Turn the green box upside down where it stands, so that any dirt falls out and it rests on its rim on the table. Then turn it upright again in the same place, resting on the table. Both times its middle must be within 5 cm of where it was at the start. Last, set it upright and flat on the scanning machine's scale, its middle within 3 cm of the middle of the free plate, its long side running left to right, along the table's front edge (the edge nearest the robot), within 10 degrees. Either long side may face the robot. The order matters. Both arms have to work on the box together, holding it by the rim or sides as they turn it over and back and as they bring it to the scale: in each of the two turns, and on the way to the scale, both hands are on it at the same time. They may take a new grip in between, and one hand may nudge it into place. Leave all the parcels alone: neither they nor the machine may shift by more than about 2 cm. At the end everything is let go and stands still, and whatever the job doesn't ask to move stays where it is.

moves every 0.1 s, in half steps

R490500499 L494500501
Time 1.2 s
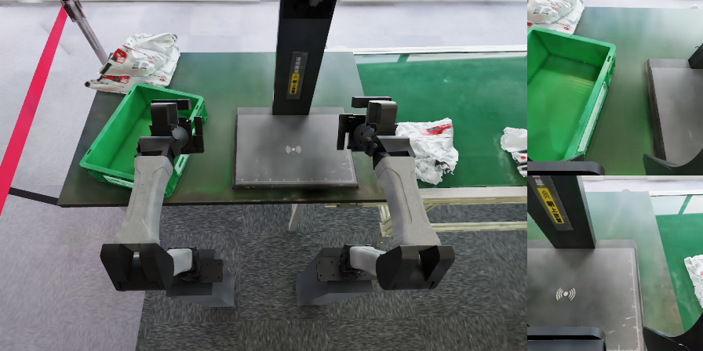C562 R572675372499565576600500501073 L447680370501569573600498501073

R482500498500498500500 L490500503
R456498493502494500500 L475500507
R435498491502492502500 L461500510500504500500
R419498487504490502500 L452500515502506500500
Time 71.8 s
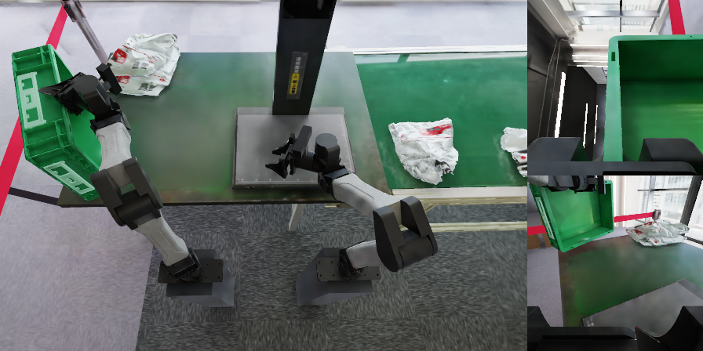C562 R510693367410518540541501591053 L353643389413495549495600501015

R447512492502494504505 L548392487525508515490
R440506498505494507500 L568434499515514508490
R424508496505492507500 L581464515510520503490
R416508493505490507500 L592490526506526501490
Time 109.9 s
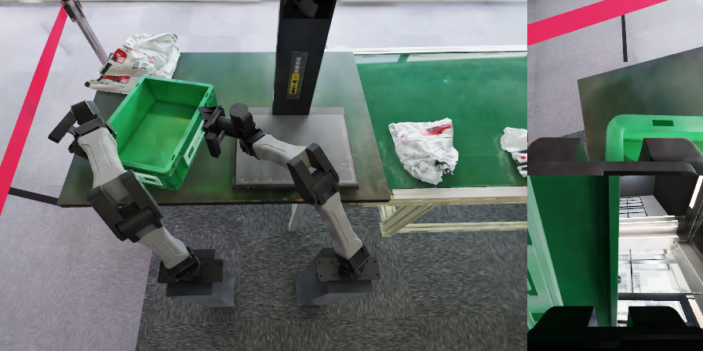C562 R450683412406506534496400507005 L376694362433573512525507597015

R537382440528512523495 L514458518508516505490
R552394425526518521495 L526470517506520503490
R554394427528520525495 L528476523510522503490
R530400447529512525494 L516484524512514503490
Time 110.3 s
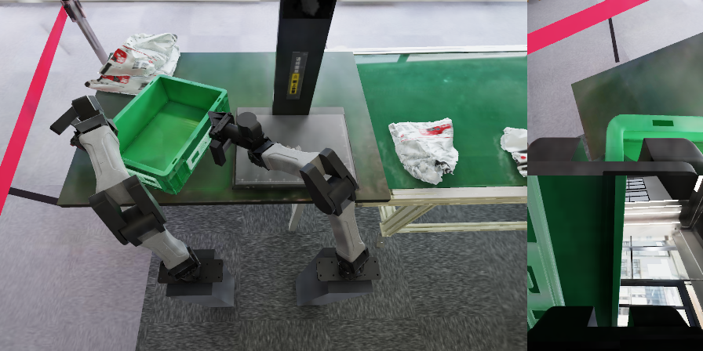C562 R461678402412507546496400508005 L381688363435573520538509592015

R530412447528514525494 L519494526512514503490
R534422443526516525494 L523504529512518501490
R547430433524522525494 L533508534512524501490
R532424449526516525494 L525508533514518501490
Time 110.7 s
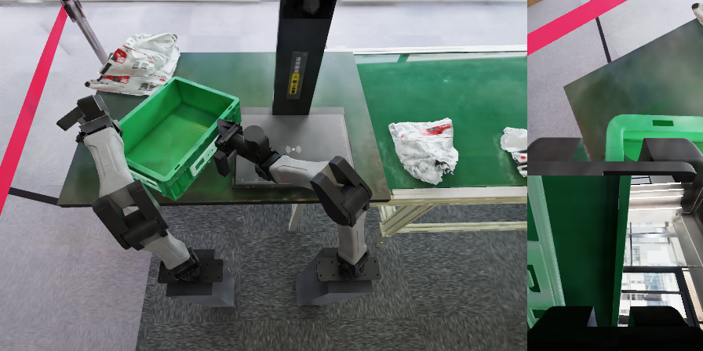C562 R470679394417508556496400508006 L385688364437574526548510587015

R531420451525518527494 L528502541516520502490
R536422447525520527494 L533500548516522502490
R549426437521526526494 L545502551514528501490
R533426451522518524494 L536504542514520499490
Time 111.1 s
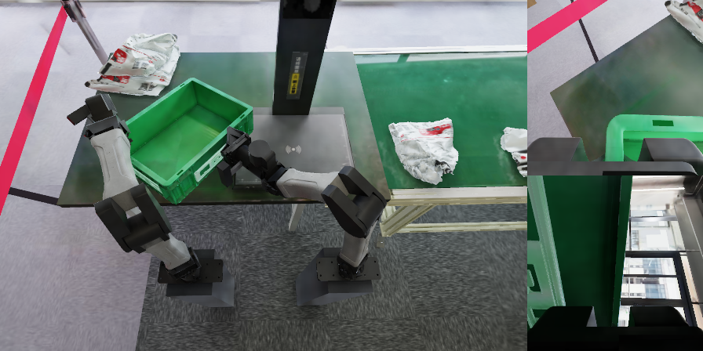C562 R477678387425507565497400507006 L390687367441573534558510581015

R530430449522520524494 L538506542514520498490
R530436445520522524494 L542506545514524499490
R541444432518526524494 L553506548512530499490
R544448428514530524494 L561508551512532499490
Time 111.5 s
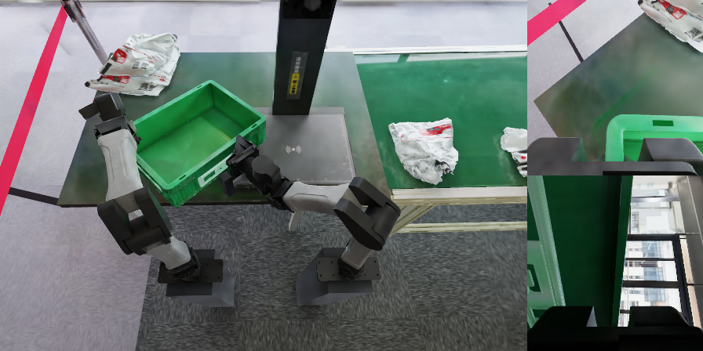C562 R487678377437507577498400507006 L397687371447573544571509570015

R542452430514530524494 L565506553512532497490
R535456433512530523494 L563506551512530497490
R533464435510530521494 L569508554512532497490
R535472433508532519494 L577510554510534497490
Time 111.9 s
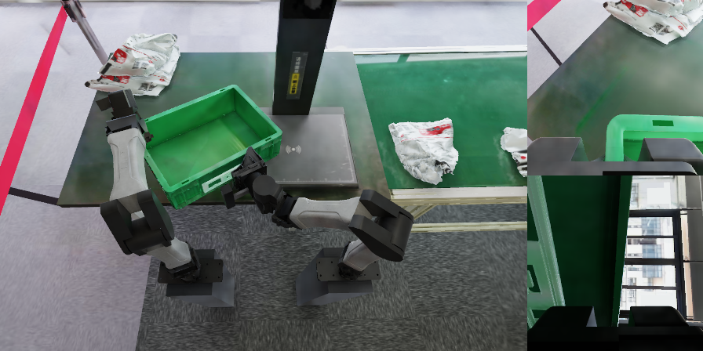C562 R495677367450505587499400506006 L405686376455573552581508558015

R530476441506528519494 L573510550510530497490
R530480449506526517494 L579510553510528497490
R527484457504524515494 L581512555509528495490
R529492459503526512494 L584512557508528497490
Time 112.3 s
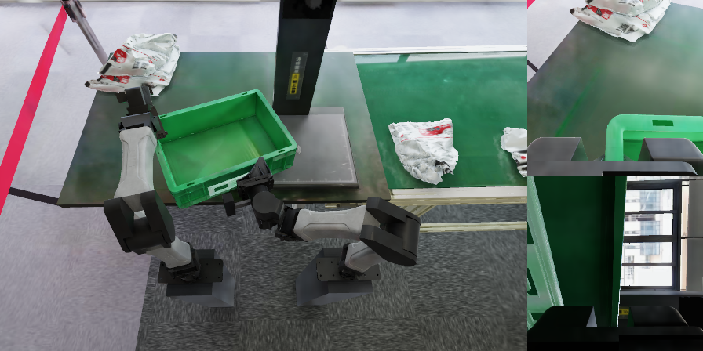C562 R503676357467503594502400504006 L417686382465572560590507543015

R513492473503516510494 L563512549508520497490
R512500481501512508494 L565512553506520497490
R512506485500512504494 L570514562504520496490
R518514486498514502494 L581516569504524496490
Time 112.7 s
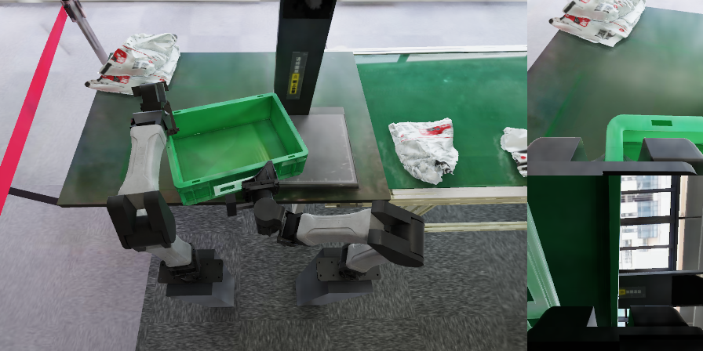C562 R511674352482501598506400502006 L428684387472570566595507532015

R509516489498510500494 L566522559502520496490
R509518493498508500494 L567526555501518494490
R513518495496508500494 L572524558501518494490
R521520496496510498494 L586522565501522494490
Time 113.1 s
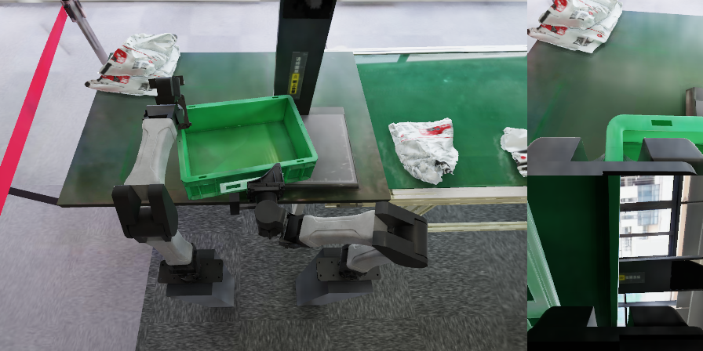C562 R515674350490501600506400502006 L436684393478570568597507524015

R512520497496506498494 L571524554501516494490
R514520501498506498494 L569528550499514494490
R517522506496506498494 L573530548497512494490
R529524509496508498494 L589528554499514494490
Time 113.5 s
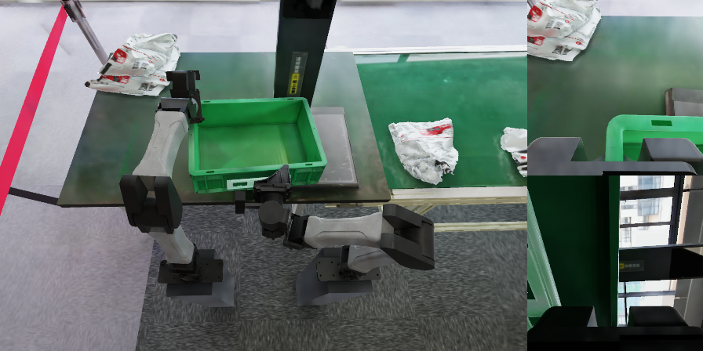C562 R521673349497501600507400501006 L446684399485569570599508514015

R521522510496506498494 L574528544499510492490
R524522519496504498494 L570530542497506492490
R529522525496502498494 L574530544497504494490
R541522531496502498494 L587530551497504494490
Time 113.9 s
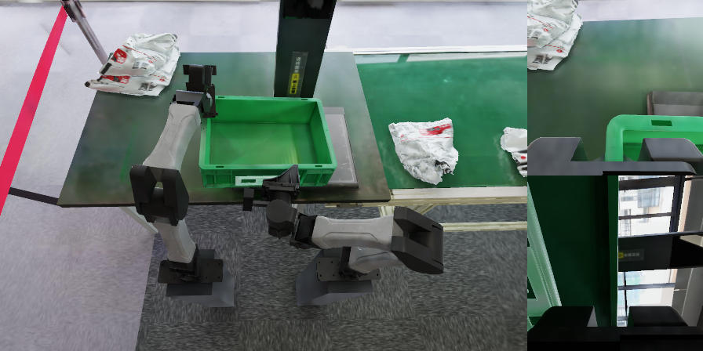C562 R530673349504501600508400501005 L459683405491569572600508505015

R527522527 L570532542497502492490
R527520531498498496494 L564534539495500491490
R528520537 L564536539493498493490
R542520545498496496494 L580534547495498491490
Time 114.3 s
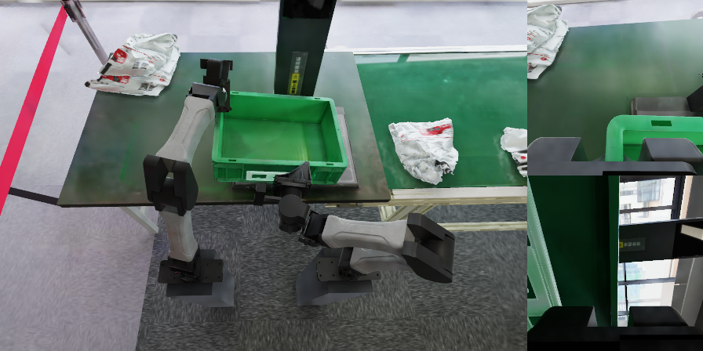C562 R538674352507501600509400500005 L470683411493569572600508502015

R530518535 L566536537495498491490
R528522539500496496494 L563544535495496491490
R532530544500494496494 L561554535493494493490
R545536551502492496494 L574562542493494491490
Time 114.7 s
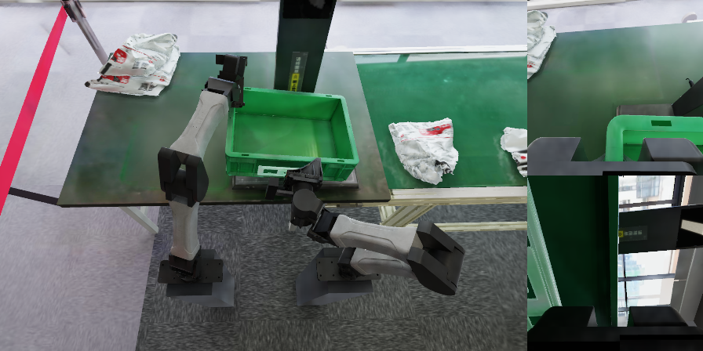C562 R547676356509500600509400500006 L480684417495568573600508500015

R532530540500492496494 L563560533493494491490
R520536536502492496494 L550568525493494491490
R510540535502490496494 L534570520493492493490
R501536532502490498494 L524562519495492493490
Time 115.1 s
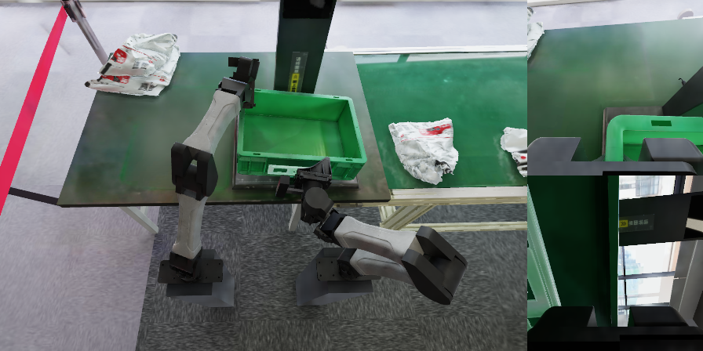C562 R554680360510500599509400499006 L487690420495569572600508500015

R493542525501490494494 L523568514495494491490
R486542521501490494494 L517568512495496489490
R484546518501490492494 L515570510497496490490
R484536516499492492494 L515564508497496490490
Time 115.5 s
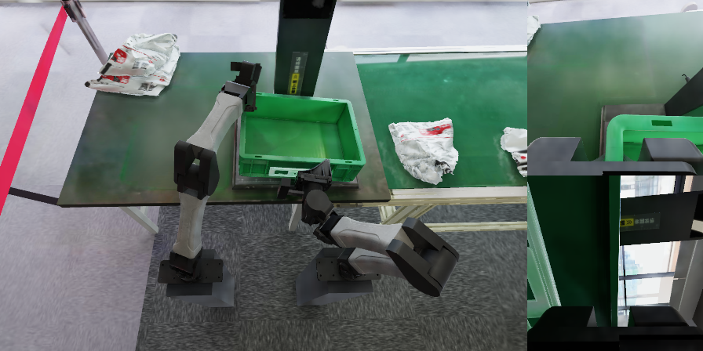C562 R555685360510499600508400498006 L487694420494570571600508500015

R486530515499490490494 L513558505497496488490
R489530511497490490494 L508556501495496489490
R491534509497490488494 L506556499495494489490
R489534509495490487494 L500554496495494491490
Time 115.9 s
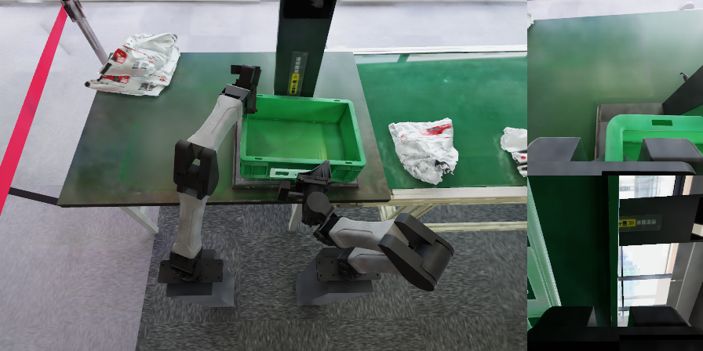C562 R555686360509498600505400498006 L489698421497570571600505499015

R491536509495492487494 L496554496495494491490
R493538507494492485494 L495556493493494491490
R493538507493492487494 L494552495493494493490
R495534508493494489494 L494548495492494495490
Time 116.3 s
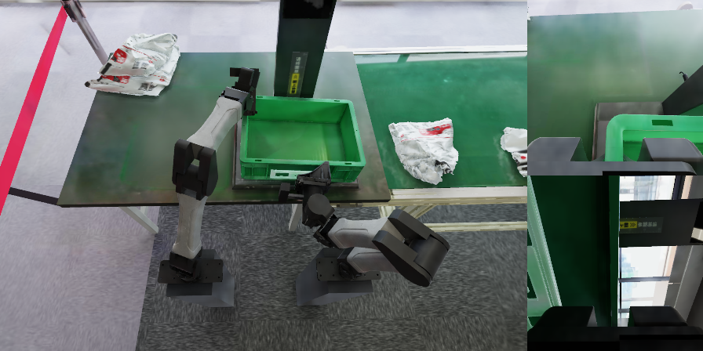C562 R555687360508497600503400497006 L489700420499570571600503499015

R495532508493494489494 L495544493494494495490
R495532510493496489494 L495544493494494495490
R495532510493496489494 L494542495494494495490
R495530510493496491494 L494540495494494497490
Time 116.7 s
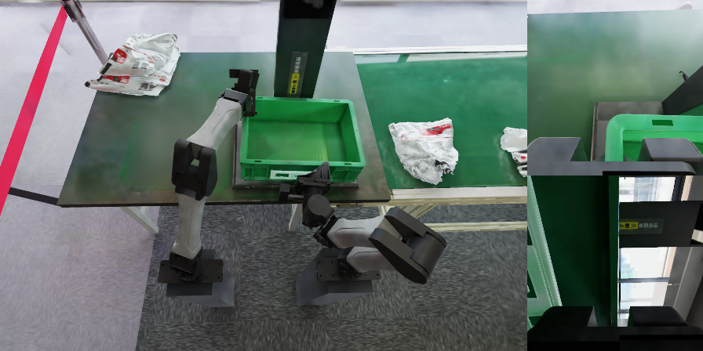C562 R555688360507497600501400497006 L489701421500570571600501499015

R493526507493494493494 L495534493494494499490
R495524508493496493494 L493528493494494499490
R495522506492496495494 L493524491494494501490
R493518505494496495494 L493522491494494503490
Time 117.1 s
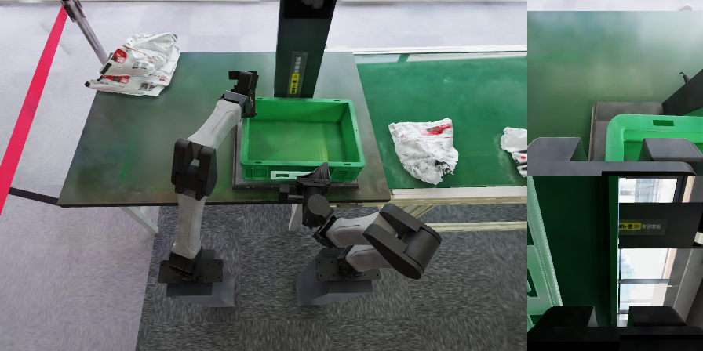C562 R555690361507498600500400498005 L489703421500570572600500500016

R494514503494496497494 L493520489492496503490
R494512503494496497494 L491518489492496503490
R494512501494496495494 L493518489492496503490
R494510501494496495494 L493518489492496503490
R494510501494496495494 L493518489492496503490
R494510501494496495494 L493516489492496503490
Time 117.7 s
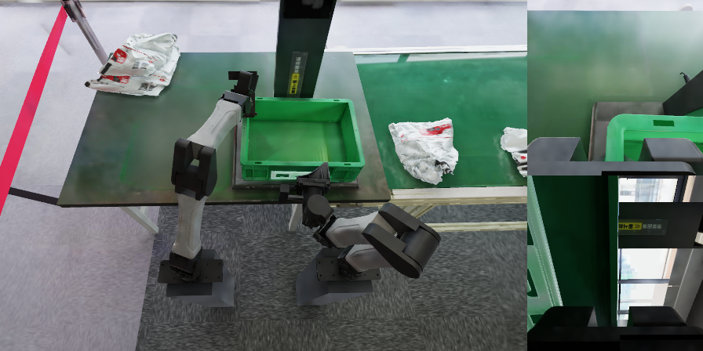C562 R555690361507498600500400498005 L489703421500570572600500501016

R494510501494496495494 L493516491494498503490
R494510501496496496495 L495514491494498503490
R494510501496496496495 L495514491494498503490
R494510501496496496495 L495514493494498503490
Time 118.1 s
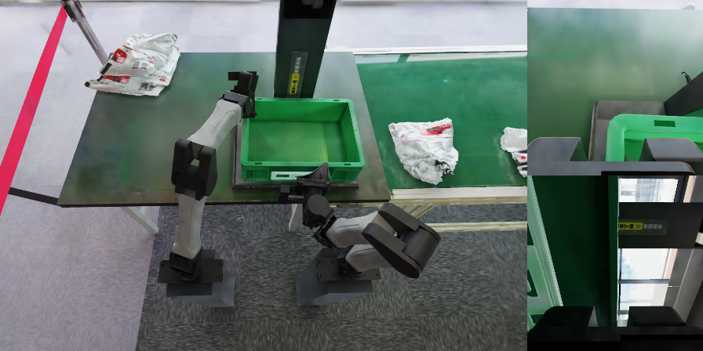C562 R555690361507498600500400498005 L489703421499570571600499502016

R494508501496496498495 L494512495496500504490
R494506503 L494512495
R494506503 L494512495
R492506503 L496510496
R492506501 L496510496
R492506501 L496510496
R492506501 L496510496
R494506501 L496510496
R494506501 L496510496
R494506501 L496510496
R492506501 L496510498
R492506501 L496508498
R492506501 L496508498
R494506501 L496508498
R494506501 L498508498
R494506501 L498508498
R492506501 L498508498
R492506501 L496508498
R492506501 L496508498
R494506501 L498508498
R498502500 L500496502500500500490
R502498498 L504486504502498496490
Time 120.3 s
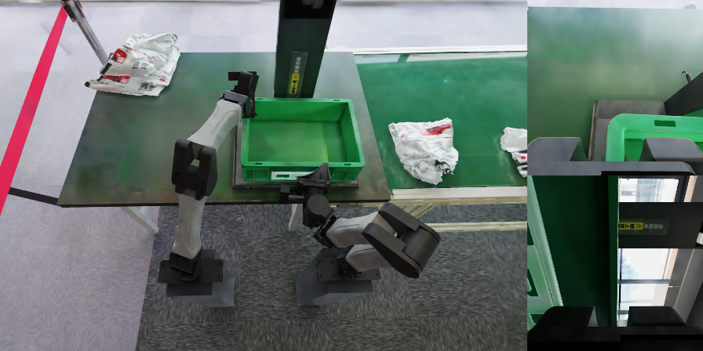C562 R555691361507498600500400498005 L489704420499571571600499502016

R504496496 L505478509505498494490
R507492495 L509470511507498493490
R507492495498500498528 L507472511507498495536
R507492495500502498528 L507472511507498495537
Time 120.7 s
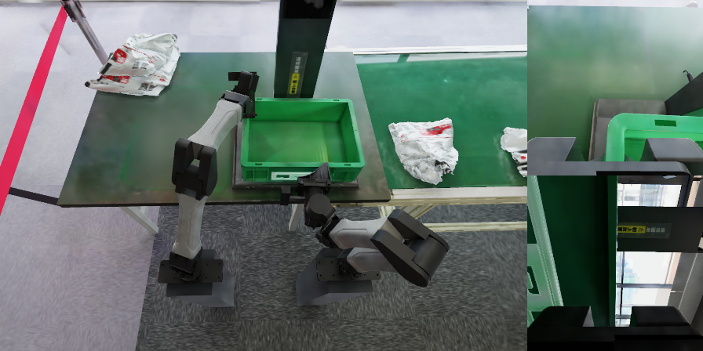C562 R555691361503501600499400501009 L489704420498571570600500503019

R509492495502504500524 L507470513509498493533
R513490493504508500500 L523448531518504484511
R515492494504510502500 L532432538524506478500
R515492494504510502500 L534432540524508478500
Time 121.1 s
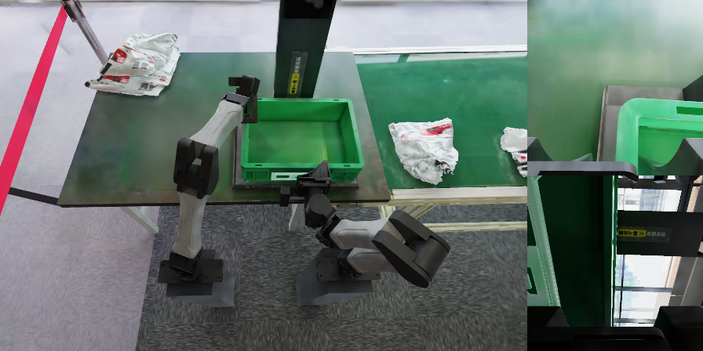C562 R554691361501501600497400501034 L485709416491576564600507506052

R517492494504510502500 L534432538524508478500
R517492494504510502500 L532434538524508480500
R517492494504510502500 L530438535524506482500
R514492481504508502500 L525428529522506484500
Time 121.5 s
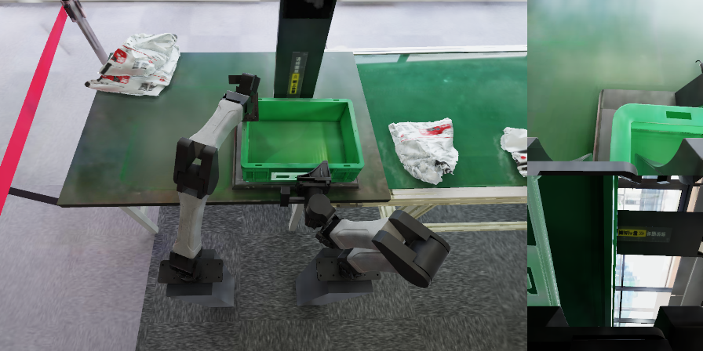C562 R554691361502501600497400501034 L487707418494575566600503505052

R515492469504508502500 L518420520519504488500
R507492456504504502500 L512400503517502490500
R501498454500500500500 L508388483513500493500
R501504456498500498500 L501388468508500497500
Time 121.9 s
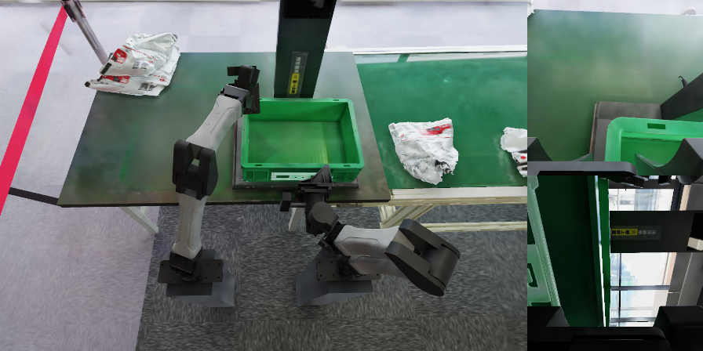C562 R554688355500497600501400497034 L489696420498570571600498504052

R505510470494502495500 L501414468
R498516478493500493500 L502432462
R492516483493496491500 L502454458
R486516484495494493500 L502462458
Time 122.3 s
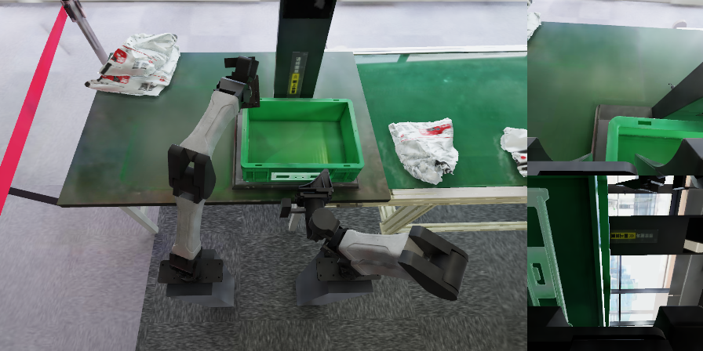C562 R552688351497498600501400498034 L489686417499569572600497504052

R487514487495494493500 L502458462
R489512489496496496500 L501454468
R491512491496496496500 L499452474
R497512494 L498460478
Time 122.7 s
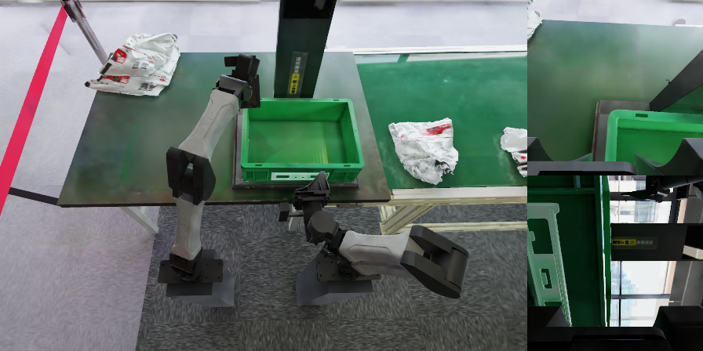C562 R550688350493498600500400498034 L490683414500570571600497504052

R495510493 L498464478
R491510493496498496500 L501466476
R487508491 L501464476
R487508493496498496500 L501460476
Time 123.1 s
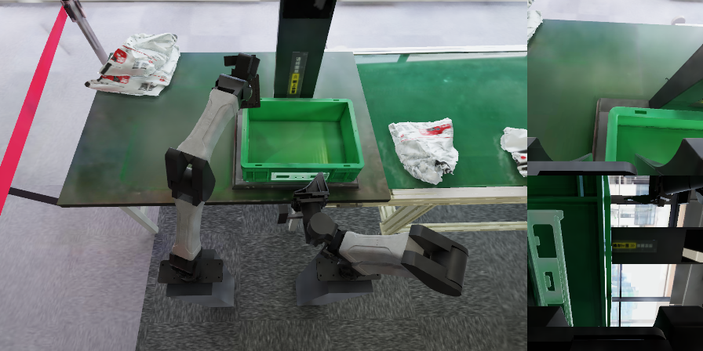C562 R549689349491498600500400498034 L490682412500571571600497504052

R490508495 L500462480
R496508498 L500468484
R498506500 L499472488
R498506500 L499476488
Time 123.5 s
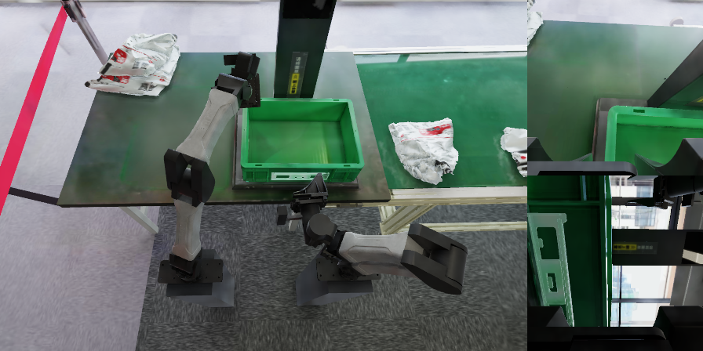C562 R548689349490499600499400499034 L490680411500571571600497503052

R498506500 L497476490
R498506500 L499478490
R498504500 L497478492
L497484494
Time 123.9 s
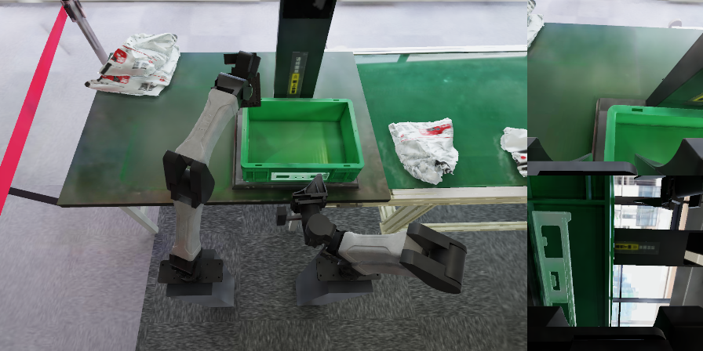C562 R548690349491500600498400499034 L490678410500570571600497503052

L496492498
L496502500
R496496502 L498508502
R496496502 L500510502
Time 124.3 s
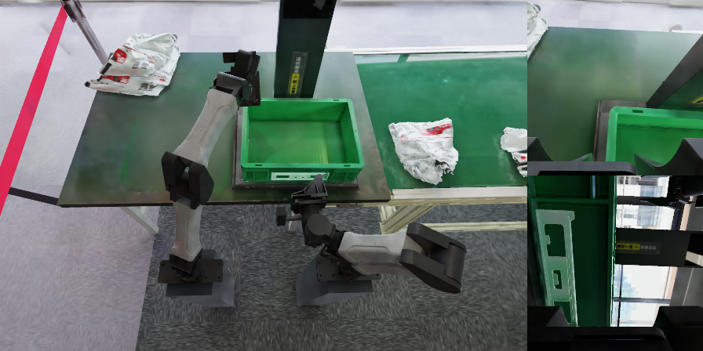C562 R548690348491501600496400500034 L490676410499569573600497504052

R496496502 L500508500
R498494502 L500508500
R498496500 L500508500
R500496500 L500508500
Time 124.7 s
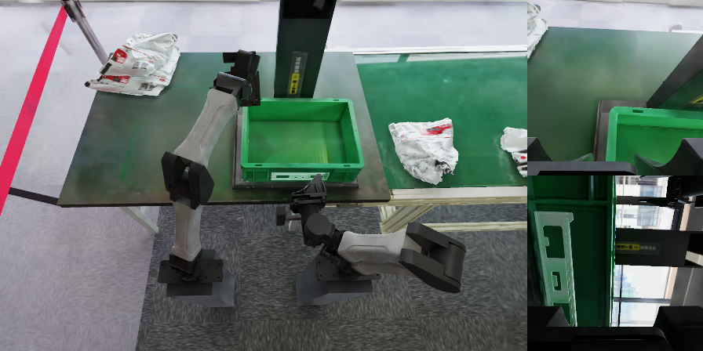C562 R547690349491500600497400500034 L490676410499569573600497504052

L500508500
L500508500
L500508500
L500508500
L500508500
L500508500
L500508500
L500508500
L500508500
L500508500
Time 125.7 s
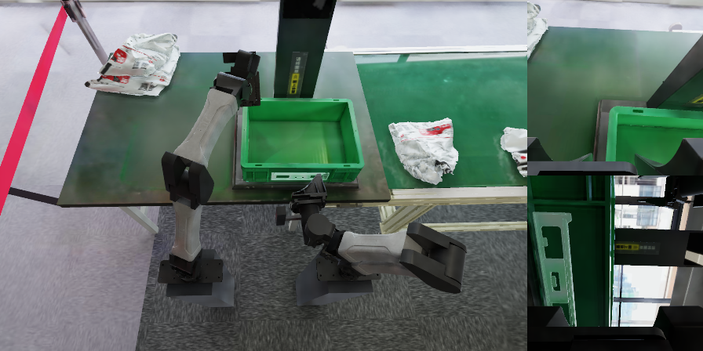C562 R547690349491500600497400500034 L490676410499569573600497504052

L500506502
L500504502
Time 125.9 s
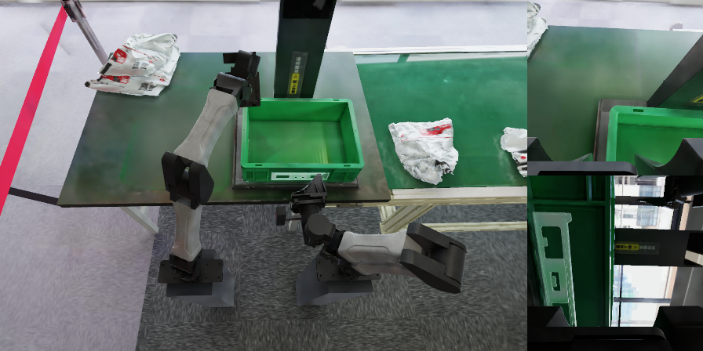C562 R547690349491500600497400500034 L490677410499569572600497504052

done
